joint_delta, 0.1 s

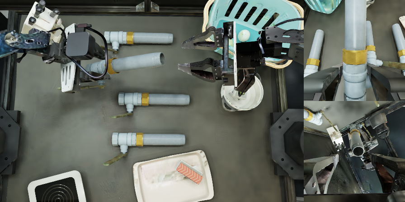R joints -44 -13 41 85 39 101, 191 -85 238, 0 92 -39, -90 17 41, 59. L joints 40 -7 37 -57 36 85, 189 100 151, -1 -73 -68, -100 0 1, 37. Camera 15 -5 734, 15 -2 -99, 1 -100 2

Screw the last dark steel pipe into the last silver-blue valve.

R505501494491497509501 L499500499500500499463
